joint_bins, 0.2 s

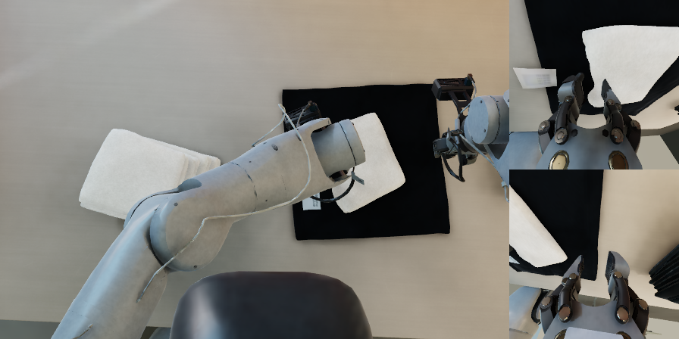R joints 0 -40 -24 -68 15 8 59, 452 -360 52, -1 9 -100, 12 -99 -9, 41. L joints 6 -114 40 -36 -99 49 -9, 412 -133 23, 6 -11 -99, 41 -90 13, 29. Camera 189 7 1271, 17 1 -99, 5 -100 0

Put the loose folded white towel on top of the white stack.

128 128 128 128 128 128 128 85 128 128 128 128 129 128 126 0
